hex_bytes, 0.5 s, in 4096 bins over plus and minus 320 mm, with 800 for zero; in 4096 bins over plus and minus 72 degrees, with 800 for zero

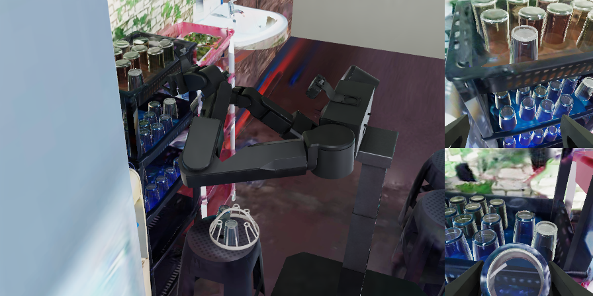R -62 977 1781, -94 14 32, 32 -1 95, 50. L -164 772 1506, -72 38 58, 63 -1 78, 71. Camera 1137, 0 56 83, 100 0 0

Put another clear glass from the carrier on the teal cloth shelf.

81982086279D82481FE8A800800800800800800473
